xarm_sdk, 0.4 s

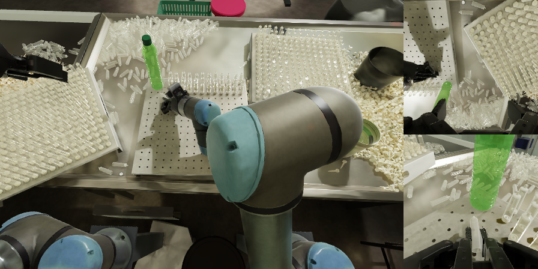R 573 158 71, 59 56 -58, 70 -71 3, 14. L 380 357 411, 48 -2 -88, 1 100 -2, 87. Camera 86 2 747, 43 1 -90, 3 -100 1
right.set_servo_cartesian([573.3, 157.8, 71.4, 176.6, -54.8, 47.6])
right.set_gripper_position(135)
left.set_servo_cartesian([380.0, 357.0, 410.9, -179.0, 28.5, 179.7])
left.set_gripper_position(849)

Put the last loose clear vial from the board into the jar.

right.set_servo_cartesian([548.6, 133.3, 87.7, 176.5, -54.8, 47.6])
right.set_gripper_position(0)
left.set_gripper_position(850)
